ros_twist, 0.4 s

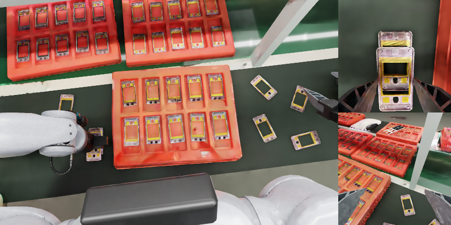R 249 -396 323, 74 32 -59, 39 -92 -1, 82. L 210 224 38, 0 0 -100, -5 -100 0, 48. Camera 88 -18 831, 26 -3 -97, -12 -99 0

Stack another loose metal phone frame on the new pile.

right_twist: {linear: {x: 0.000, y: 0.000, z: 0.000}, angular: {x: 0.00, y: 0.00, z: 0.00}}
right_gripper: {position: 0.082}
left_twist: {linear: {x: 0.046, y: -0.003, z: -0.023}, angular: {x: 0.00, y: 0.00, z: 0.00}}
left_gripper: {position: 0.043}
